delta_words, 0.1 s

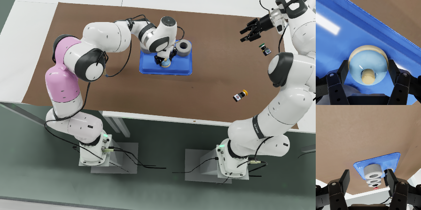R 484 940 773, -66 75 -2, -19 -19 -96, 64. L 53 1081 689, 0 100 -1, -87 0 -49, 70. Camera 1117, 1 94 35, 100 -1 0

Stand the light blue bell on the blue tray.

R right 60 down 25 away 16 tipnear 9 cw 10 tipright 18 close 1 L open 14
